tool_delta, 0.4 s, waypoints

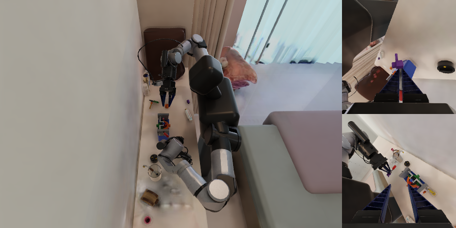R -30 844 712, -13 58 -80, -70 52 49, 50. L 29 972 520, 15 81 57, -66 51 -55, 8. Camera 1118, 0 79 61, 100 0 0

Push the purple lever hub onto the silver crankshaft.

R500500500500500500501 L400447509526478543492
